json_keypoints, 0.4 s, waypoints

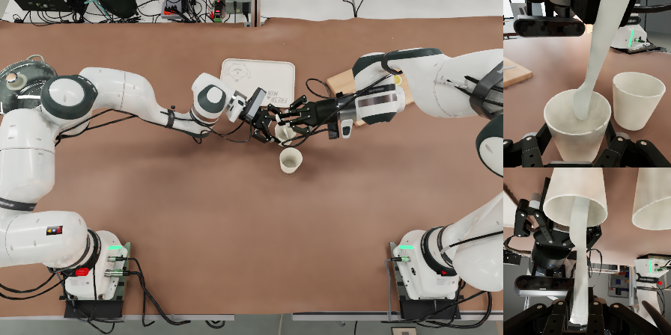R 398 -73 185, -1 95 -32, -100 -4 -7, 22. L 415 -90 53, -39 -84 -37, -91 42 0, 71. Camera -86 17 1037, 35 1 -94, 0 -100 -1
{"right": {"points": [399.3, -186.7, 223.1, 418.8, -72.3, 186.1, 377.1, -73.9, 183.0]}, "left": {"points": [462.5, 10.9, 96.8, 373.8, -70.8, 52.6, 456.4, -109.5, 52.5]}}

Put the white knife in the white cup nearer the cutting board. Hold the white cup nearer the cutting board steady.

{"right": {"points": [408.7, -184.1, 185.7, 418.1, -69.9, 148.6, 398.2, -70.6, 146.7]}, "left": {"points": [461.8, 12.0, 94.9, 391.4, -77.8, 49.7, 438.3, -99.7, 49.6]}}
